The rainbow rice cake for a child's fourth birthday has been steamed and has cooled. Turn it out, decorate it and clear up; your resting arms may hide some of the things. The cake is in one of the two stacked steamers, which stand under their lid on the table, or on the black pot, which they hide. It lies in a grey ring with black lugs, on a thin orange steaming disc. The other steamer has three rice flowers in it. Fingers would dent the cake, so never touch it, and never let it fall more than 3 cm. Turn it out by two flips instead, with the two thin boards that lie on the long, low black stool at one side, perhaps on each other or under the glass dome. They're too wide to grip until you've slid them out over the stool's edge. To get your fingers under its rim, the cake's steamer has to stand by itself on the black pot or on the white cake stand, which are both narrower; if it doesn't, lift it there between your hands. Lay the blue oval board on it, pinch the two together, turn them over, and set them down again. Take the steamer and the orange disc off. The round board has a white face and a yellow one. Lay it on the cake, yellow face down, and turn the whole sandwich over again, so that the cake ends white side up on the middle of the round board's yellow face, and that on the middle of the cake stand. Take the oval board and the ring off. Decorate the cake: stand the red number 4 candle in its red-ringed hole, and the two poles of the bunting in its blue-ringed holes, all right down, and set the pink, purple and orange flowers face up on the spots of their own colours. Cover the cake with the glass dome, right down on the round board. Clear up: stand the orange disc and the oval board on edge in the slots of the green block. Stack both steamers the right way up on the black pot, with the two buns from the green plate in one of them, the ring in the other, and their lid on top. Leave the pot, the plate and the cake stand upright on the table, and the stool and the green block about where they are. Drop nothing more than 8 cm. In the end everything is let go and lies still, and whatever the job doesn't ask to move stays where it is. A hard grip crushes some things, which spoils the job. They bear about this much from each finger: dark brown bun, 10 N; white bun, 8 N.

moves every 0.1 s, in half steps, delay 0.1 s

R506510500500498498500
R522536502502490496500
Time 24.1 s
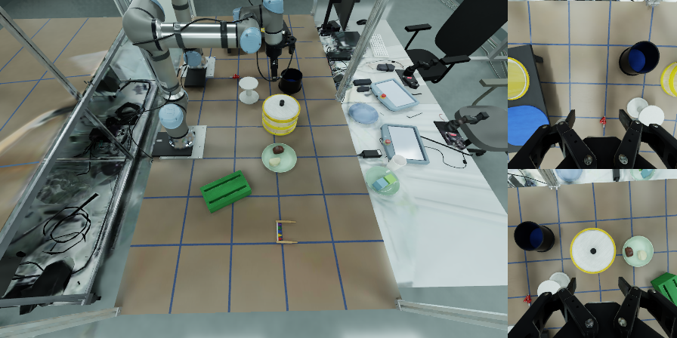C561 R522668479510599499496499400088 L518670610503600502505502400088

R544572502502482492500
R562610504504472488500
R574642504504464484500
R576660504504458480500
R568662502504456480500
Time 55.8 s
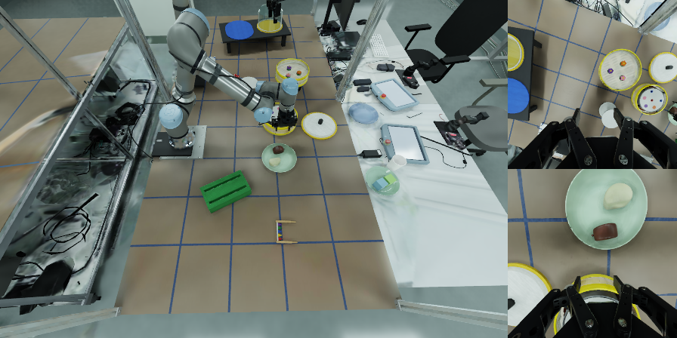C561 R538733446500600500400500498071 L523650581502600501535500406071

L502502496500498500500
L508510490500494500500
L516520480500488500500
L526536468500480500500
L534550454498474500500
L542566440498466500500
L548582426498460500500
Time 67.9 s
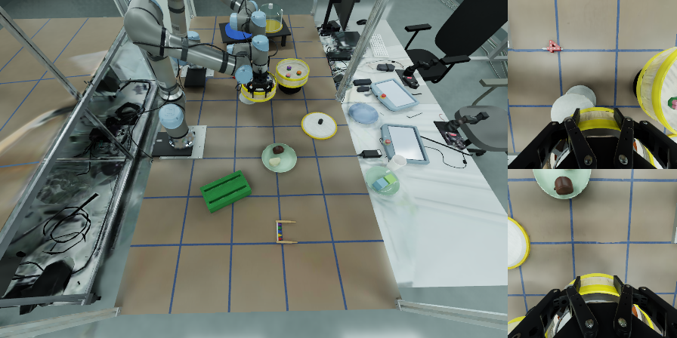C561 R503709490499600499400499498071 L502709547499600501600501502071

R468494542 L468496534
R470494542 L470496532
R470494542 L470496532
R470494542 L470496532
R468494542 L468498532
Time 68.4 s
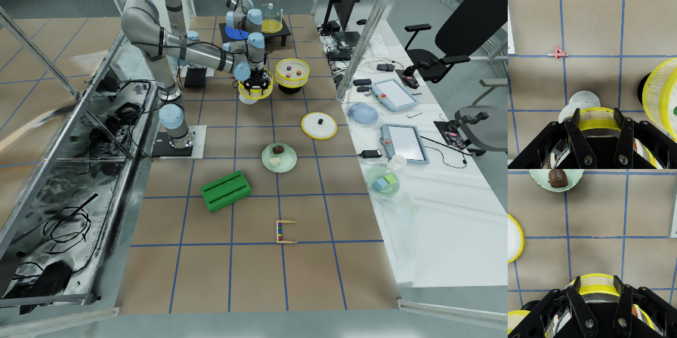C561 R498709495499600499400499498071 L497709553499600501600501502071

R468494542 L468498532
R468494542 L468498534
R468494542 L468498534
R470494542 L468496532
R472502540 L470506530
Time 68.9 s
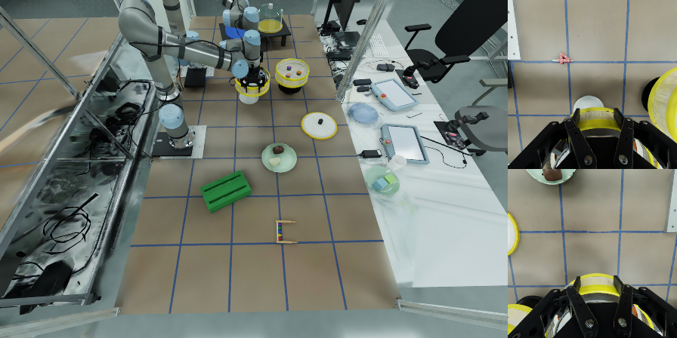C561 R494709501499600499400499498071 L492709559499600501600501502071

R474510536 L472514528
R476516534 L474522526
R476522534 L476526524
R476526532 L476528524
R480524530 L480526520
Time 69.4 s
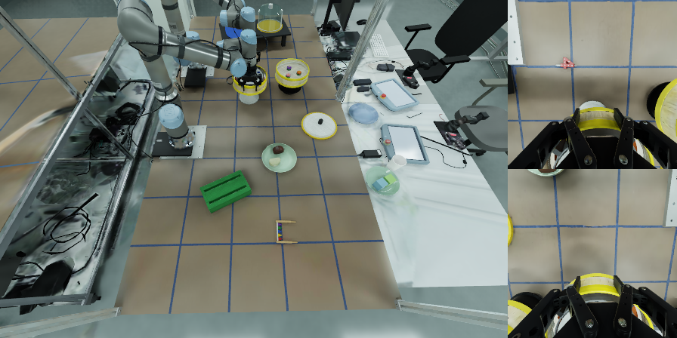C561 R489712506500600499400500498071 L488712564500600501600500502071

R486528522 L484528512
R492530516 L490532506
R496524510 L494524502
R498516506 L498518500
R500508500 L498510502
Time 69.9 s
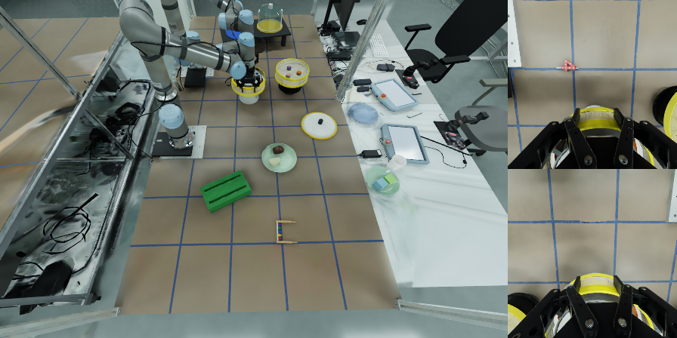C561 R487716509500600499400500498071 L486716566500600501600500502071

R500502498 L500506504
R500500490 L500504510
R502498484 L500502516
R502452478 L500456520
R504404476 L500410524
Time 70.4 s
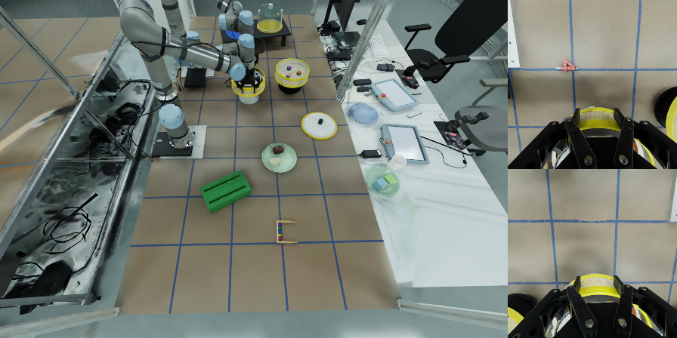C561 R487717508500600500400500498071 L486717567500600501600500502071

R502402480500500500517 L498412518
R504414486500500500517 L500426512
R502438492500500500517 L500454508
R502458494500500498516 L500476504
R502468496 L500488502
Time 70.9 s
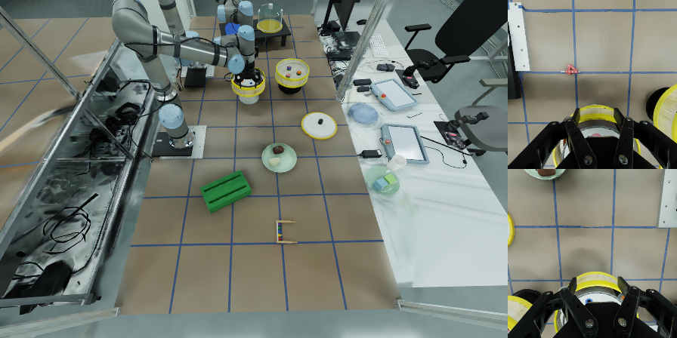C561 R487706506499600500400499498087 L486707569500600501600500502071

R502474498 L502492502
R502478498 L502496502
R502480498 L502496502
R502482498
R502484498
